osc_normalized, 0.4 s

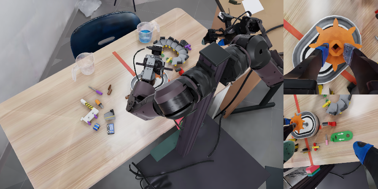R 207 -256 253, 55 24 -80, -22 -88 -42, 93. L 322 -44 110, 33 -38 -86, -76 -65 0, 22. Camera -261 462 1105, 43 -31 -85, -59 -81 0

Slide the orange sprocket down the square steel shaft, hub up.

[0.000, 0.000, 0.000, 0.000, 0.000, 0.000, -1.00, 0.000, 0.001, -0.089, -0.001, 0.001, -0.002, 1.00]
